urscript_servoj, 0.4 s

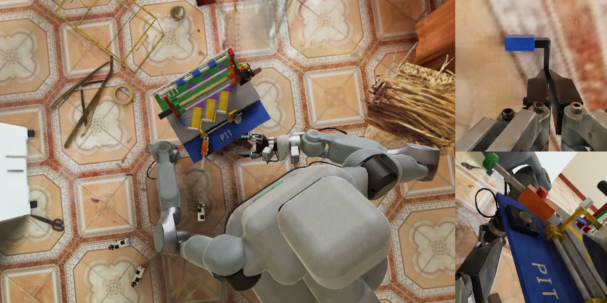R joints -93 46 2 119 -27 18 -4, 273 16 350, 54 83 -16, 69 -32 65, 70. L joints 40 -59 14 -64 -118 26 -62, 423 273 12, 2 0 -100, 66 -75 1, 3. Camera 223 91 1533, 4 -3 -100, -56 -83 0
servoj([-1.6289, 0.8101, 0.0412, 2.0817, -0.4708, 0.3225, -0.0630]) # right
rq_move(80) # right
servoj([0.6977, -1.0309, 0.2486, -1.1187, -2.0563, 0.4489, -1.0775]) # left
rq_move(246) # left

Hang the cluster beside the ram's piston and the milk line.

servoj([-1.5607, 0.7856, 0.0736, 2.2132, -0.4086, 0.2796, -0.1423]) # right
rq_move(170) # right
servoj([0.7162, -0.9272, 0.2274, -1.3918, -2.0755, 0.4255, -1.2319]) # left
rq_move(255) # left
